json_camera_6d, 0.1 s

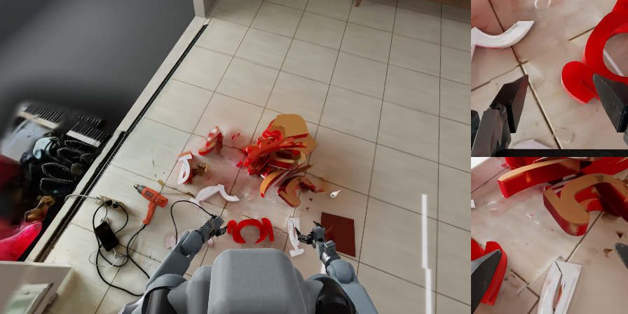R 352 344 1232, -25 -41 88, 95 -27 14, 101. L -66 346 1292, 42 -6 90, 68 68 -27, 61. Camera 1482, 1 -43 -90
{"right": {"position": [0.352, 0.344, 1.232], "rotation": [-0.179, -0.869, -0.462, 0.952, -0.271, 0.141], "gripper": 0.101}, "left": {"position": [-0.066, 0.346, 1.292], "rotation": [0.602, -0.727, -0.331, 0.679, 0.684, -0.268], "gripper": 0.061}}

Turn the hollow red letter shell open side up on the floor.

{"right": {"position": [0.352, 0.344, 1.232], "rotation": [-0.179, -0.869, -0.462, 0.952, -0.271, 0.141], "gripper": 0.101}, "left": {"position": [-0.005, 0.355, 1.321], "rotation": [0.693, -0.652, -0.308, 0.569, 0.757, -0.321], "gripper": 0.060}}
